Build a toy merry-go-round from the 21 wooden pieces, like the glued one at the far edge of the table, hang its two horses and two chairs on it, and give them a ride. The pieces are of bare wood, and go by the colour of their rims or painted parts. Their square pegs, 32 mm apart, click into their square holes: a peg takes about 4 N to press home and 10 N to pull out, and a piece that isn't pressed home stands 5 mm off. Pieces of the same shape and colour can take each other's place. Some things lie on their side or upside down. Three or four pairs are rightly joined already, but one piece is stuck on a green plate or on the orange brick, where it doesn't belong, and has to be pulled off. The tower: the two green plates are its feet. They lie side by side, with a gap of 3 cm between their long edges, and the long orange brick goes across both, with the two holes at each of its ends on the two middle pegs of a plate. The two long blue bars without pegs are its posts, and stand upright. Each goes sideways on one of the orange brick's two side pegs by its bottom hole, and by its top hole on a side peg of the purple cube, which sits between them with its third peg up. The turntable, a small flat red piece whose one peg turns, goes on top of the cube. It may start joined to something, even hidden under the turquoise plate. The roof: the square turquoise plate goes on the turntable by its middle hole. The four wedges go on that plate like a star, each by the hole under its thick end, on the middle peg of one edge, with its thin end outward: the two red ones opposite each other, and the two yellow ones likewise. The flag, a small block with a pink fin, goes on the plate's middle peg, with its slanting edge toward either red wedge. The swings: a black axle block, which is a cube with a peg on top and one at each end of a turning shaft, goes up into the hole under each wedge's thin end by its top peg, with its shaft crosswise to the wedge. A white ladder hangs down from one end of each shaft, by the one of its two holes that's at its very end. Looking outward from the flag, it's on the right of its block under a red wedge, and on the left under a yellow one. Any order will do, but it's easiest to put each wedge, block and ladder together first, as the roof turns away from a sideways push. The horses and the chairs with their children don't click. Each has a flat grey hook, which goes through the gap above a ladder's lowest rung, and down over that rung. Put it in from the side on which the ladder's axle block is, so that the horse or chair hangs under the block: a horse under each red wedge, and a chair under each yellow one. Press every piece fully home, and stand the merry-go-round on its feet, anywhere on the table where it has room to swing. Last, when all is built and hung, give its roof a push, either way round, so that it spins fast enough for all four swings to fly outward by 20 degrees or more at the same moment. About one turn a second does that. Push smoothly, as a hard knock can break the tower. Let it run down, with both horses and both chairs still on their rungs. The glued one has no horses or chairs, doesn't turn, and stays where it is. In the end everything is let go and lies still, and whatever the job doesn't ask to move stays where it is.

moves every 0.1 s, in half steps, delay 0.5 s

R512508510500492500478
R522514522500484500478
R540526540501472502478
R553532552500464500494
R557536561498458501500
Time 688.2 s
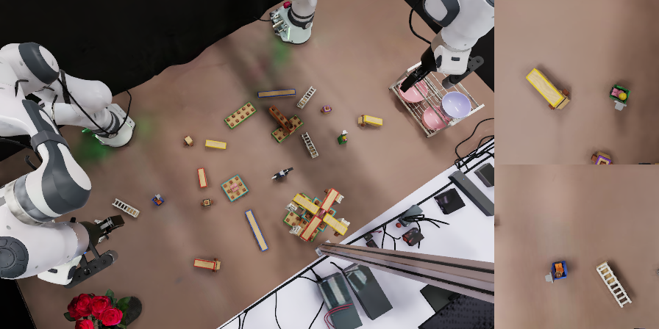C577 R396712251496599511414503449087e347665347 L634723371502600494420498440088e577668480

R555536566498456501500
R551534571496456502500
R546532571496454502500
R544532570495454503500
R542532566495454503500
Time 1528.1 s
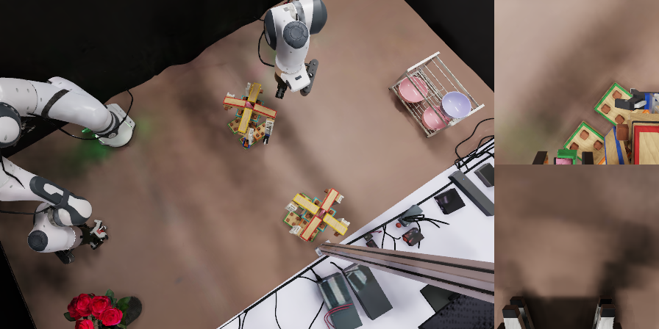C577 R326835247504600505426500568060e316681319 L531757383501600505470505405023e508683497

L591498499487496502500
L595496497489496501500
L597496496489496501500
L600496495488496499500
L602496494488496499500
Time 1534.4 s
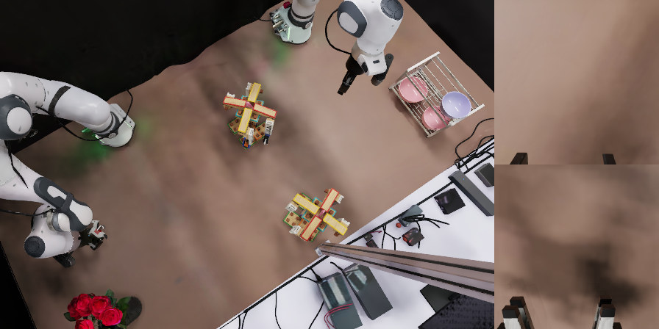C577 R330825247502599510418496557060e326676323 L587754384492598484449483416048e527671494

R548422565506458499490 L443456444475544513500
R555416566507456501490 L437452442473548513500
R555416564505458502490 L437452440472550512500
R552418564505460502490 L437450440472550512500
R547422564504460500490 L437452440472550512500
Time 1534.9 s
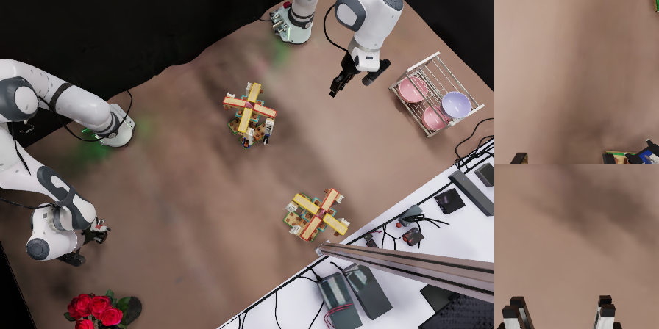C577 R337813252498599516407492536060e332670332 L578746377485595474431471433048e529670498

R546424564504460500490 L436450438473550513500
R545426563504460500490 L436452438473550513500
R545428563505462502490 L434450439475550513500
R548426565505460502490 L434452439475550513500
R551424566505456502490 L432450440476550514500
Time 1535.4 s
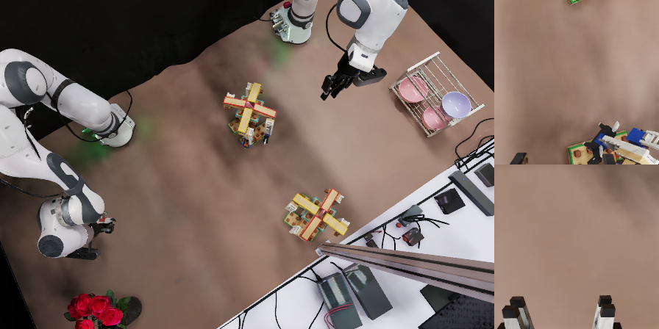C577 R347802259490597521401488508060e339667341 L566737366470589465416458466048e538667498

R555418569506452504490 L430452441476550514500
R557416570504450504490 L427454443476552514500
R543432559504464503490 L443468457484538513500
R542430557501462502490 L444470459486538512500
R543430559504460503490 L444470459485540510500
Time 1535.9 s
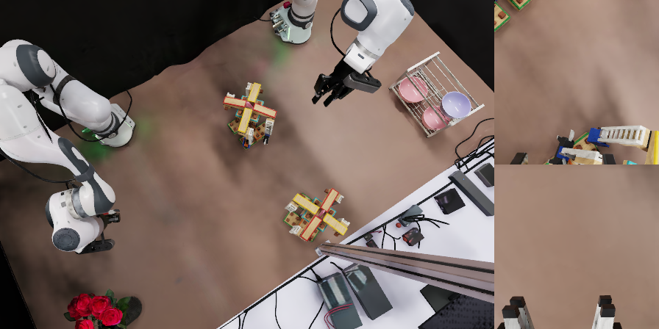C577 R355793266482596522403485483060e344664350 L556727356455581462412452501048e548665495

R532442551503466501490 L453478470490532507500
R539436556504464503490 L459482471491530504500
R545430558504460503490 L464488473493528504500
R535440552504466503490 L470496481496524502500
R542436553502462504490 L472498485498520501500
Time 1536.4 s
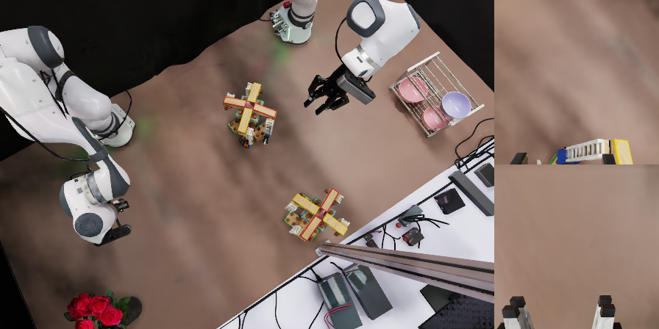C577 R364783273472594520410482459060e348664360 L547719347442573464418449528048e559665489

R546434555503458505490 L476502487498518501500
R535444547502464504490 L479506490500514500500
R538438550501462506490 L482510496502510499500
R539434552501458506490 L486512498504508498500
R530444546501464506490 L487514502505506497500
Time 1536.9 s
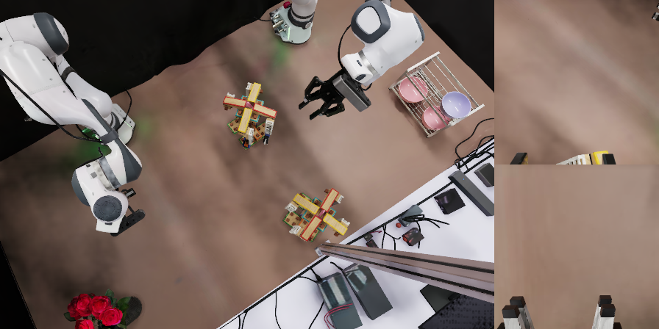C577 R373773279463592514424479438060e350664370 L541713342433567468427450546048e568666483

R535442547499460507490 L488516504504506496500
R539438547498456510490 L488516504504504496500
R527448540498462510490 L487514502505504497500
R534444541496460511490 L491510500
R538442544496456511490 L497504499
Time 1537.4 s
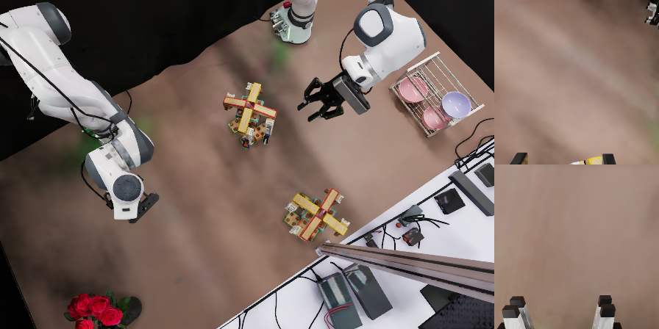C577 R382765286458590507441478423060e350664377 L540712340431565469430450551048e572668480

R525452537498464510490
R532448538496460511490 L504498500
R538446539496456511490
R524456530496466511490
R528456533496466511490
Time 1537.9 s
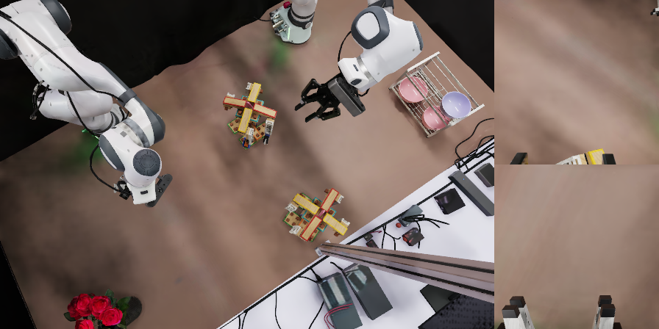C577 R391758291454589497458476413060e350665382 L538714341432567472430451553048e572668479

R524460530496466511490
R526460530496466511490
R513468525497474508490
R510470524497478508490
R505472520497480508490
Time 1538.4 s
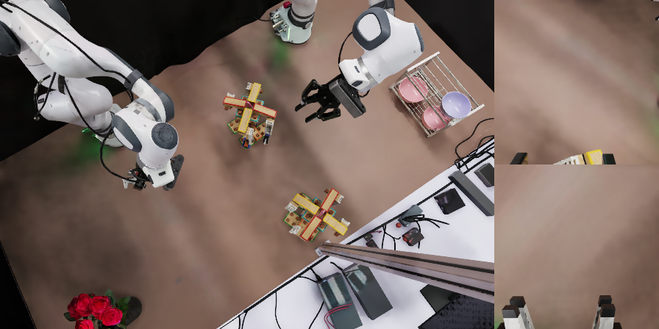C577 R402750297452586484481473406060e348666386 L538714340431567473431450552048e573668478

R504474518497480508490
R503476519496482506490
R500478518496482506490
R500478518496484506490
R499478516496484506490
